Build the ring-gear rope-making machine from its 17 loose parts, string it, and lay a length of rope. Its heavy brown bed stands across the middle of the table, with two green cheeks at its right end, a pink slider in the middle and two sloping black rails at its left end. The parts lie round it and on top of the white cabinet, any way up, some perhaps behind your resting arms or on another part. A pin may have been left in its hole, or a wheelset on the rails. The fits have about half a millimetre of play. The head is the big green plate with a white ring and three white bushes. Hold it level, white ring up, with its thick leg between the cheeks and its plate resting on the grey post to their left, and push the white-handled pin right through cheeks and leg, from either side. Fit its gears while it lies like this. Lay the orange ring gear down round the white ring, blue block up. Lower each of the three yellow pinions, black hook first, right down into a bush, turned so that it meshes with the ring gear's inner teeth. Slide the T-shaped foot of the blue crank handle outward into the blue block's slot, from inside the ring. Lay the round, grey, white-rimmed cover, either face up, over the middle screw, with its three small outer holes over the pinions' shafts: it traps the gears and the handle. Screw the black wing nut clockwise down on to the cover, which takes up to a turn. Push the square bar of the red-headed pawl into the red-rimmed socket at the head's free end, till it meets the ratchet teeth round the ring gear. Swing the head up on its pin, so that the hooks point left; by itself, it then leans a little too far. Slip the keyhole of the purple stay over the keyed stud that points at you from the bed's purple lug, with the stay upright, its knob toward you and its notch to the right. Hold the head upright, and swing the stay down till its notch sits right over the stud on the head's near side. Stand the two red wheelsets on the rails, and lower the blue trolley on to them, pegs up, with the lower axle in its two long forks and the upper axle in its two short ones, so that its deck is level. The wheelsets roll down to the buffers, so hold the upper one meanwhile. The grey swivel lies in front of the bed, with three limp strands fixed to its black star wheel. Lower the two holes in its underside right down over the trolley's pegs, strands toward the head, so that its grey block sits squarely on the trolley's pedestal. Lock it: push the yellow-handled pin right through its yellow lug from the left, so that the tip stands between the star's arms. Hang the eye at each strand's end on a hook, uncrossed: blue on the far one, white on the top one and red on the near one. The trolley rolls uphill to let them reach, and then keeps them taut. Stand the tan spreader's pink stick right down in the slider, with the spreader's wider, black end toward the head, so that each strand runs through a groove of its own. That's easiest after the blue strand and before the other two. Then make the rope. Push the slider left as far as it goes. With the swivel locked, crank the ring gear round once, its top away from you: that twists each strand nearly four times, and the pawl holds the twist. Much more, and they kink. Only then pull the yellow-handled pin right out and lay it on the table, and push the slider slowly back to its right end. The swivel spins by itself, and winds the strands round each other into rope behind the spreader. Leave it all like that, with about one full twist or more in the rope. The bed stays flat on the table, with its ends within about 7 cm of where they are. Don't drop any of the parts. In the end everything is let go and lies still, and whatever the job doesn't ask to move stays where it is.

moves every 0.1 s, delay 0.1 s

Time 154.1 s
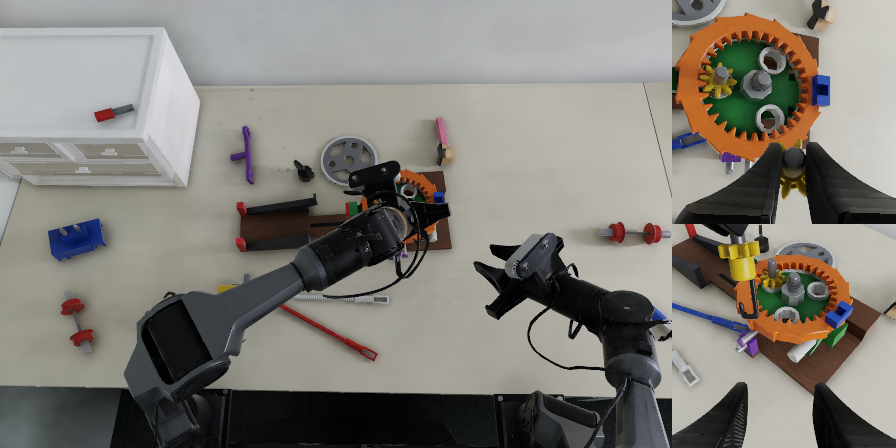C569 R553705315441558556570503571034 L521700333525582551594466508012

R501502501 L510507515513502518490
L506509513511500516490
L504508511509499514490
L502503507506499509490
L501502506505499507490
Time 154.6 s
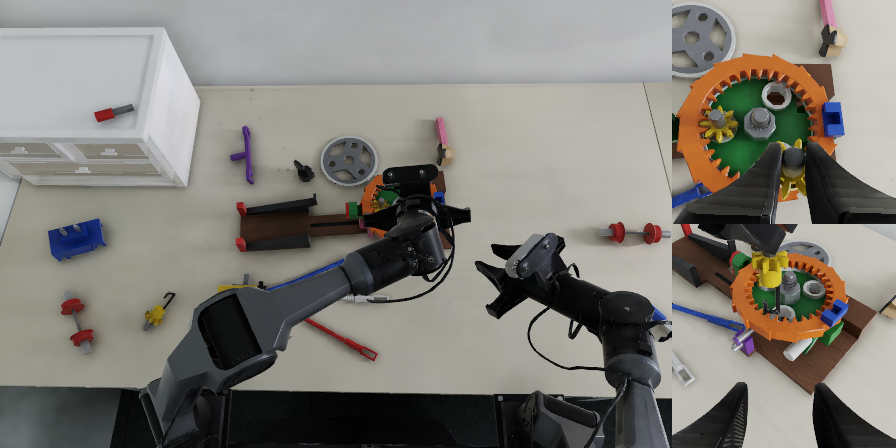C569 R553705315442558557571502571034 L525705339508578562599488501012

L501501505505499506490
L501502505505499507490
L501503504505498507490
L501503504505498507490
L501502504505499506490
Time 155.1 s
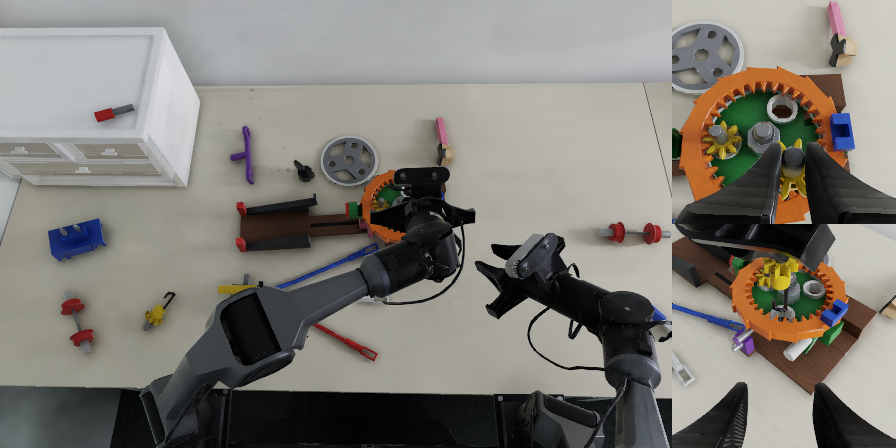C569 R553705315442558557571502571034 L526707342501575566600498501012

L500500502504499504490
L500497501503499502490
L500496500
L500496499
L500496499
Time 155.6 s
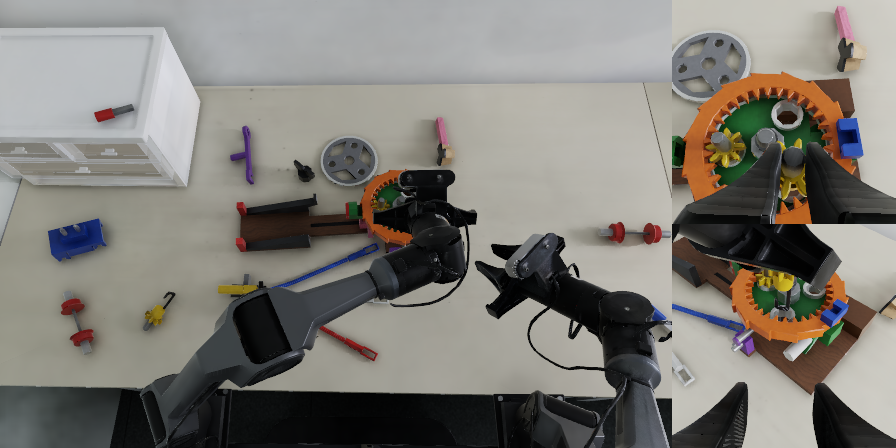C569 R553705315442558557571502571034 L527708343497573568600502502012

L500496499
L500497499
L500497500
L500498500
hold
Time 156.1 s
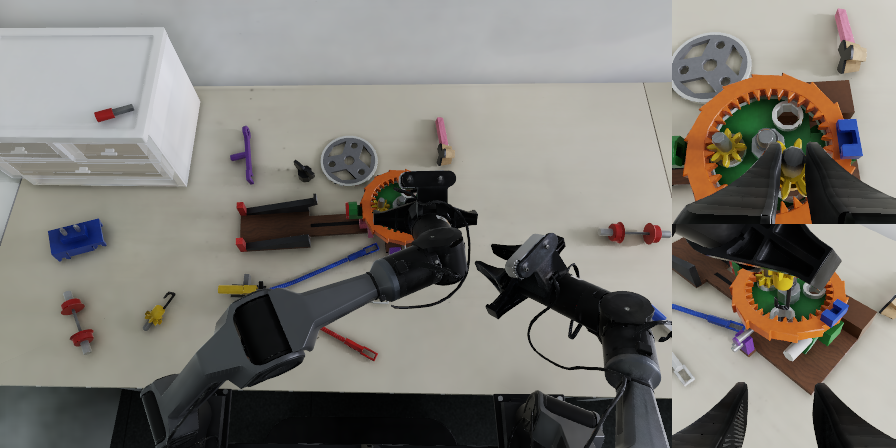C569 R553705315442558557571502571034 L527708342497572569600502502012

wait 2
L500503500
L500506501499499499490
L500510501
L500514501
L499520500
L500523501
L501520501
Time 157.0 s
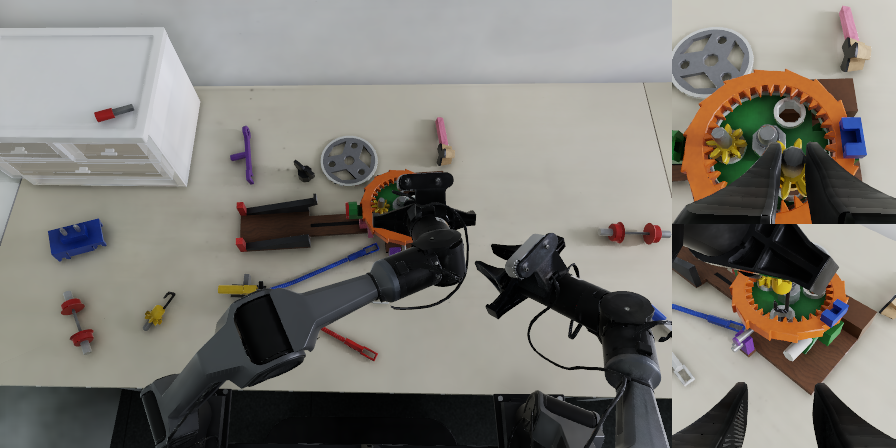C569 R553705315442558557571502571034 L526710342496572569600502504012

L501517501
L500516501
L500516501
L500516501
L500515501
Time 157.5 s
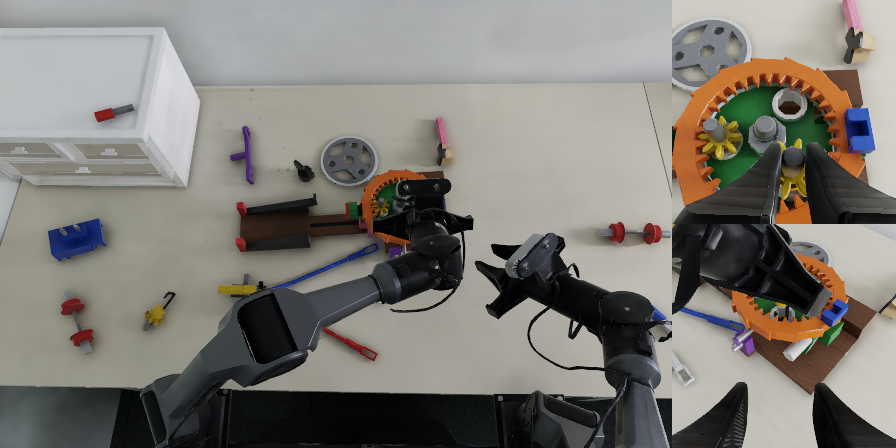C569 R553705315442558557571502571034 L526715342496572569600502505012

L500515501
L501512501
L500510501
L500508501
L500507500
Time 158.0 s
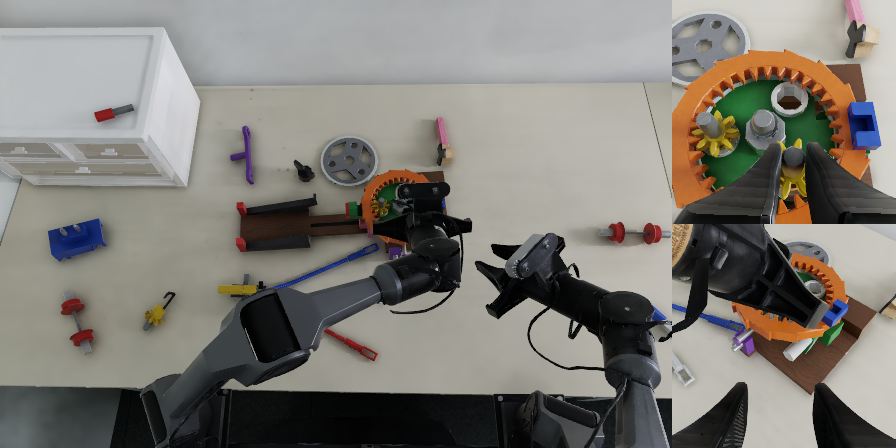C569 R553705315442558557571502571034 L526718342496572569600502505012

L500506500
L500506500
L500505500
L500504501
L499502501
